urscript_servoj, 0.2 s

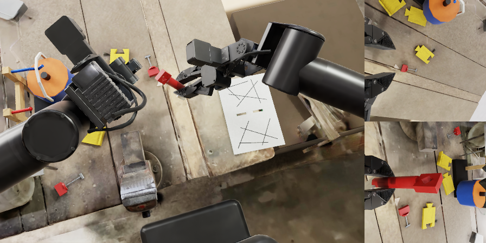R joints -71 -50 71 -105 -46 45 39, 494 -53 108, 15 63 -76, 98 -21 2, 20. L joints -97 44 -86 -118 157 -9 82, 510 75 240, 47 -8 -88, 33 -91 26, 45. Camera 206 16 890, 24 -6 -97, -26 -97 0
servoj([-1.2326, -0.8653, 1.2372, -1.8401, -0.8049, 0.7906, 0.6724]) # right
rq_move(204) # right
servoj([-1.6855, 0.7641, -1.5034, -2.0638, 2.7424, -0.1588, 1.4350]) # left
rq_move(142) # left

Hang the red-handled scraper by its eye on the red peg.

rq_move(255) # right
servoj([-1.7291, 0.6933, -1.5758, -2.1257, 2.7481, -0.3656, 1.4311]) # left
